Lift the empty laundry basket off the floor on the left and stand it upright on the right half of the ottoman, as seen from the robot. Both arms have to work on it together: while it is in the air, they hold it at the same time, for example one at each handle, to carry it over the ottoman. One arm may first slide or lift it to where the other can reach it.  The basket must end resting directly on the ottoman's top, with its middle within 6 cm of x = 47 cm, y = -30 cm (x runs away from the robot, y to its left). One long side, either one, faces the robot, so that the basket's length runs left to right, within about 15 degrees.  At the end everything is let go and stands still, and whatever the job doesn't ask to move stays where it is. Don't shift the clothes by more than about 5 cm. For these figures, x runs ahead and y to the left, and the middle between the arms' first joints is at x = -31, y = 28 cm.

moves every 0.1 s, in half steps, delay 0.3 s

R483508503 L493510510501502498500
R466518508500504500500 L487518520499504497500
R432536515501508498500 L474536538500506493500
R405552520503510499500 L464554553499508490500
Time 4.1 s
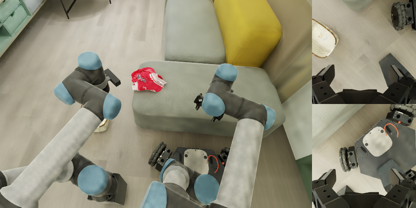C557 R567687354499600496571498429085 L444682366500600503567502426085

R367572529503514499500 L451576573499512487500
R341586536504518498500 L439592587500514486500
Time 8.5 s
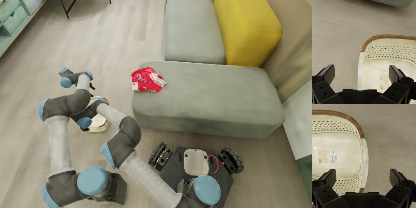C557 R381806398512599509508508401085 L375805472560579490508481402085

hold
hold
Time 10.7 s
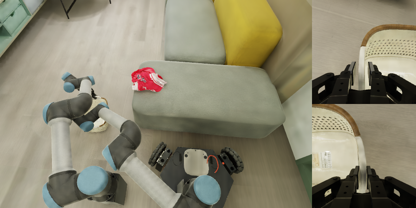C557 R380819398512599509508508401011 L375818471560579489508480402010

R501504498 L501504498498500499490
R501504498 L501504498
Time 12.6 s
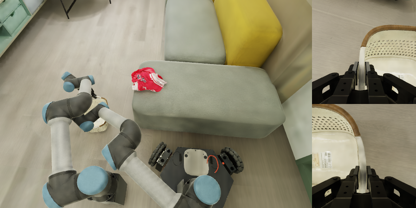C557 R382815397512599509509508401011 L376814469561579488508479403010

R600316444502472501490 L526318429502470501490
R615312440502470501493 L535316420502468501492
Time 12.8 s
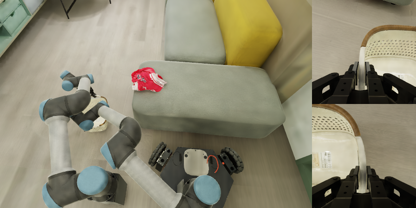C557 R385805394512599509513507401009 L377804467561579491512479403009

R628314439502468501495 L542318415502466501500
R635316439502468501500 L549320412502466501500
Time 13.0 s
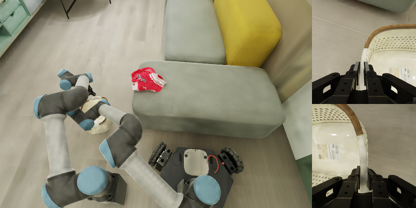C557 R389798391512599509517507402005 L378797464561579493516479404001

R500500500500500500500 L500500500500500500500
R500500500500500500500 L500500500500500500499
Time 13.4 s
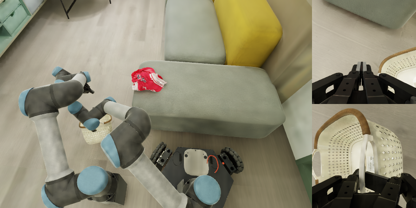C557 R404779384511599511530507405000 L383777455561579501529479407001

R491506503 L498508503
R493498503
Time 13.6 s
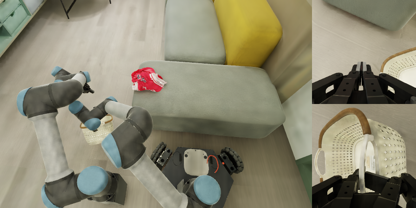C557 R402782385511599510528507404000 L382780456561579500527479406001

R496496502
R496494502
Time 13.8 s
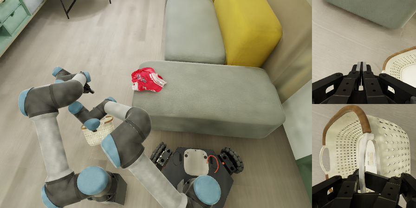C557 R401783385512599510527507404000 L382781457561579500526479406001

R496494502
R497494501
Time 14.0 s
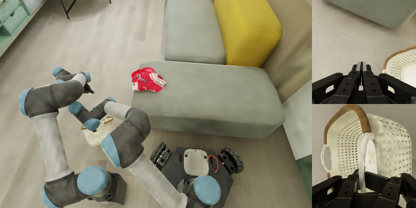C557 R401783386512599510527507404000 L382781457561579500526479406001

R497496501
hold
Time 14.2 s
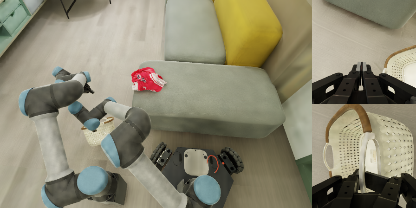C557 R401783386511599510527507404000 L382781457561579500526479406001

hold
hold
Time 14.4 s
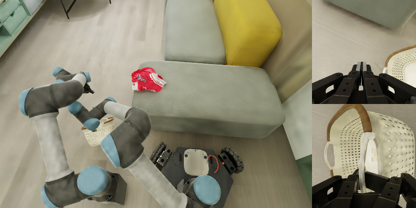C557 R401783386511599510527507404000 L382781457561579500526479406001

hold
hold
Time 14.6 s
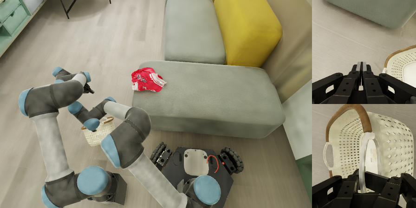C557 R400783386511599510527507404000 L382781457561579500526479406001

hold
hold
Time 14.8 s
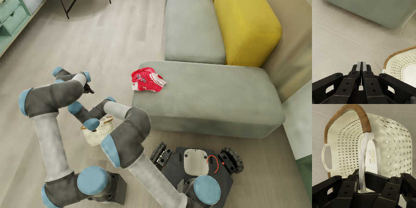C557 R400783386511599510527507404000 L382781457561579500526479406001

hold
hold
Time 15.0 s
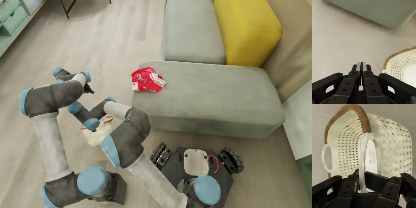C557 R400783386511599510527507404000 L382781457561579500526479406001

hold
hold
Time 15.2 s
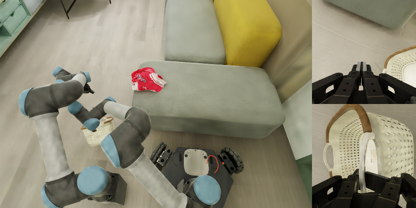C557 R400783386511599510527507404000 L382781457561579500526479406001

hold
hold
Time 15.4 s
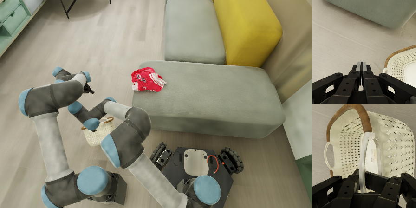C557 R400783386511599510527507404000 L382781457561579500526479406001

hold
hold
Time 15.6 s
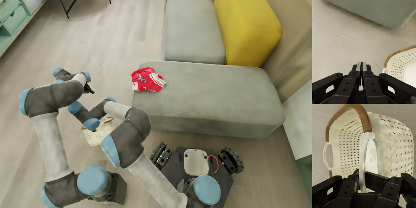C557 R400783386511599510527507404000 L382781457561579500526479406001

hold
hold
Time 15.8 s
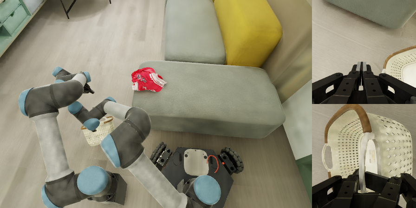C557 R400783386511599510527507404000 L382781457561579500526479406001

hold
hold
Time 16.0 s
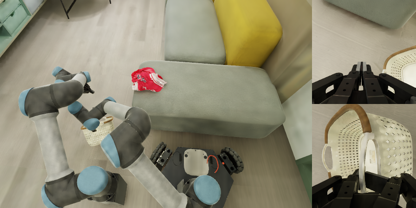C557 R400783386511599510527507404000 L382781457561579500526479406001

hold
hold
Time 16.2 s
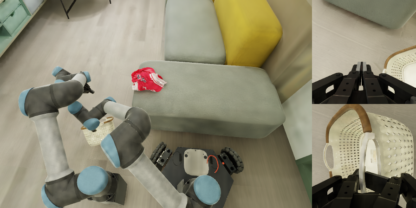C557 R400782386511599510527507404000 L382781457561579500526479406001

hold
hold
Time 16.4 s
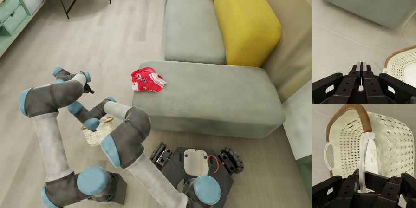C557 R400782386511599510527507404000 L382781457561579500526479406001

hold
hold
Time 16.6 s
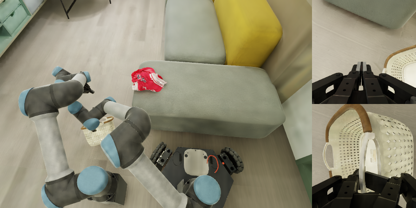C557 R400782386511599510527507404000 L382781457561579500526479406001

hold
hold
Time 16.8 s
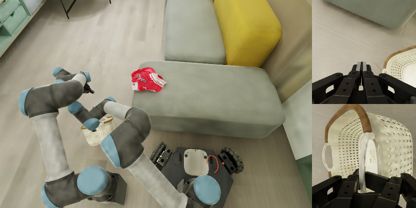C557 R400782386511599510527507404000 L382781457561579500526479406001

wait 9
R500500500500496500500 L500502500500500500540
R499502502500490500500 L500502500500500500540
R498504503500478500500 L500502500500500500540
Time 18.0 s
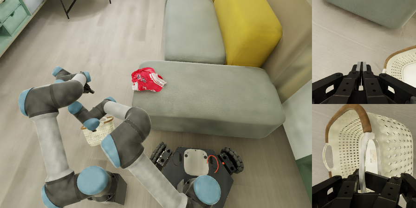C557 R400782386511599510527507404000 L382781457561579500526479406001

R495506504500466500500 L500502500500500500540
R494508506500450500500 L500502500500500500540
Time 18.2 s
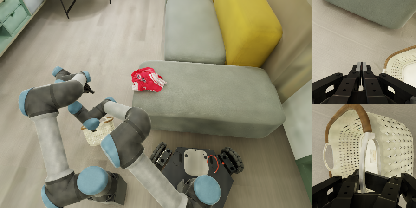C557 R400782386511599510529507404000 L382781457561579500526479406008

R493512507500440500500 L500502500500500500540
R493514507500430500500 L500502500500500500540
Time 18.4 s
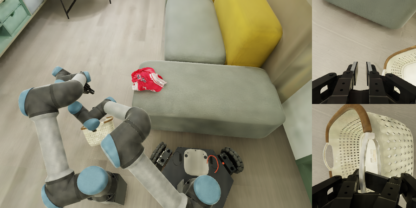C557 R400783386511599511533507406000 L382781457561579500526480406029

R492516509500424500500 L500502500500500500540
R492518509500424500500 L500502500500500500531
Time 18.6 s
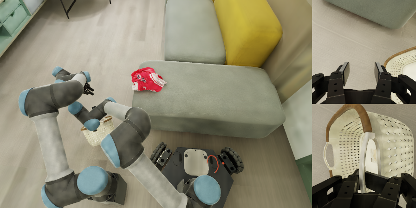C557 R400783386509599512543507410000 L382781457561579500526480406041

R492518509500426500500 L500502500500500500518
R499520504500436500500 L498502499500500500505
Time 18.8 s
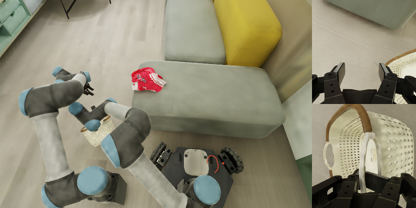C557 R399783387507599513556507417000 L382781457561579500526480406067

R506520499498444499500 L498502499
R524522490499460497500 L500500493498498499500
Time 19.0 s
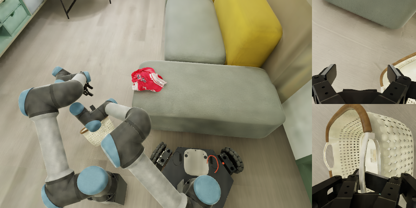C557 R398784387504599515569508428000 L382781457561579500526480406081

R538520480499474497500 L501500488
R557520469500486500500 L501502474497492498500
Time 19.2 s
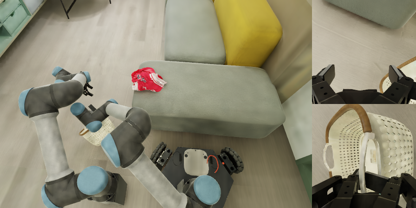C557 R398784388502599515578508438000 L382781457561579500526480406085

R571520459500492500500 L501500460497488498500
R591524448 L501498441495480497500
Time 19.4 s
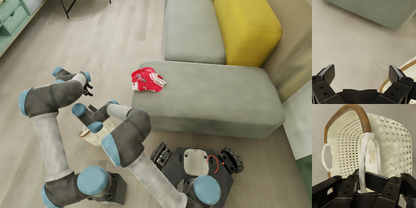C557 R399786387502599515583507444000 L382781457561579500527479406085

R602528441 L500496425493474496500
R615536433 L503498406492468494500
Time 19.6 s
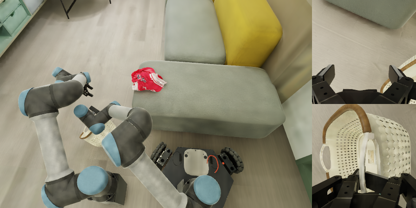C557 R403787385502599515584507446000 L382782455561579500528478406085

R624544427 L505500392490464493500
R632556422 L508506377490460493500
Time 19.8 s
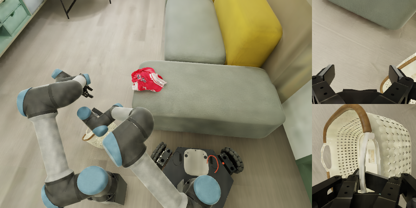C557 R408789382501599515585507447000 L382782451562579502532477408085

R636566420 L511512368488456492500
R634576419 L515520359488454492500
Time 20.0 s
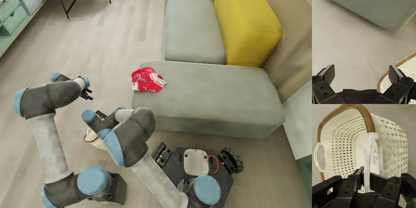C557 R415791377501599515585507447000 L383782445563578504538475411085

R633584421 L520526352487452491500
R625590425 L524534350487452491500
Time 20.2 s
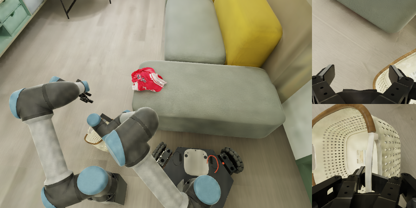C557 R423794373501599515585507447000 L383783438563577508545472415085

R620596429 L527542349487450491500
R609598434 L530548354487452491500
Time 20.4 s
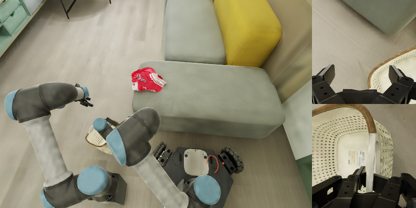C557 R433800367501599515585507447000 L385786427564576513554468422085

R601600440 L533554358488454492500
R585594449 L534556371488458492500
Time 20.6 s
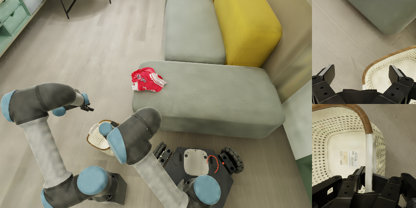C557 R440805363501599516585508447000 L386789418564575517561465429085

R573588455 L535558379490462493500
R559576462 L531556396490466493500
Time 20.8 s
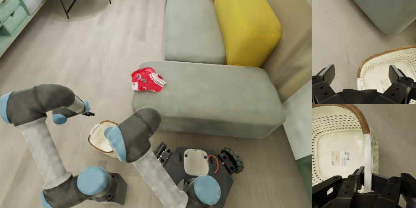C557 R445809360501599516585508447000 L388791411563575520566462435085

R547566469 L530554409492472494500
R537552477 L524542429493478496500
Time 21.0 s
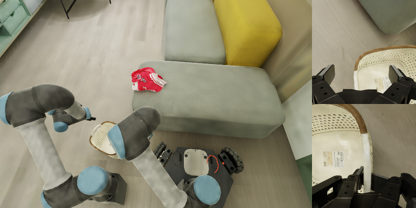C557 R450816357501599516585508447001 L390796402562574525571460443085

R529542481 L520534446495484497500
R521530487 L512522465497490498500
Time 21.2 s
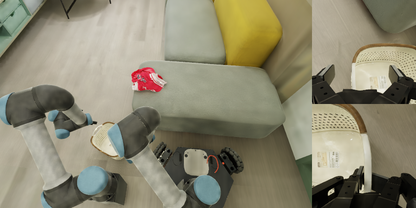C557 R453819355500599516585508447001 L392799397561574528574458448085

R514522490 L507514478498494499500
R511518491 L503508488
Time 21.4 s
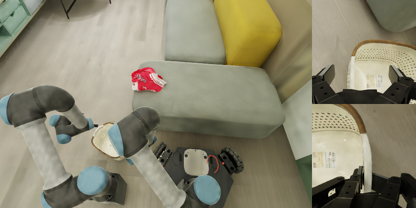C557 R455821354500599516585508447001 L393801393561574529576457451085

R510514492 L503504492
R510514492 L501502496
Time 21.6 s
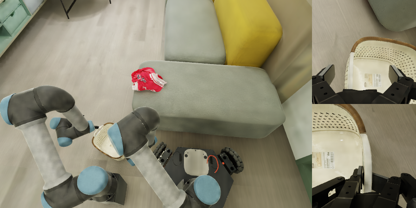C557 R455822354500599516585508447001 L394802392560574530577457453085

R509512494 L501502496
R506508494
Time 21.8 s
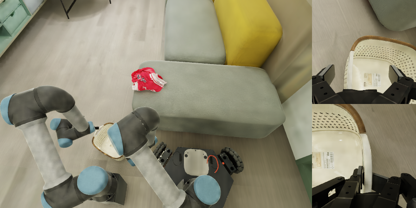C557 R455822354500599516585508447001 L394802392560574530577457453085

R503506495
R502502497
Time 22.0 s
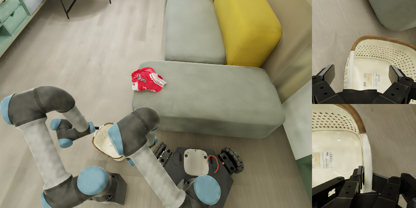C557 R456823354501599516585508447002 L394802391560574530577456453085

hold
hold
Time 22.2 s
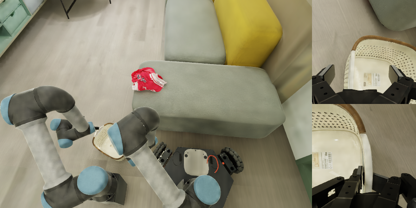C557 R456824353501599515585507447003 L394802391560574530577456453085

hold
R501498498500500500514 L507516500504498505500
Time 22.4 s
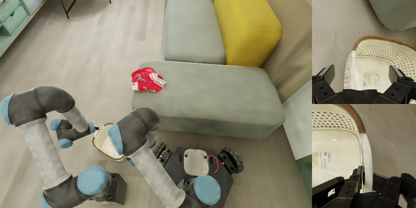C557 R456824353501599515585507447003 L394802391560574530577456453085

R504498498500500500511 L513532499508498510500
R508498496500500500517 L513560499508498513500
R509498494501500498517 L513582499508498513500
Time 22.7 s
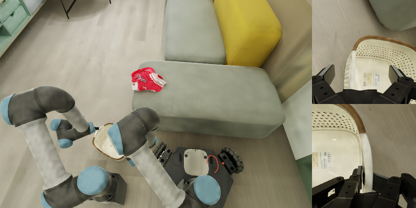C557 R456824353501599515585507447003 L394803391560574530577457453085

R511492495506500499513 L510584499508498510490
R511486498508500498510 L507578500504498508490
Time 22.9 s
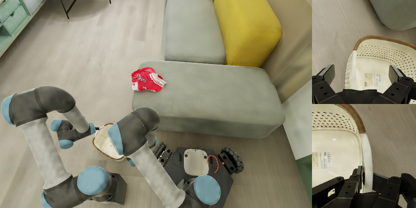C557 R457824353501599515585507447011 L395805391558575532578459453085

R508480503514498497508 L504562501504500505475
R504474505517498497507 L503548502502500504475
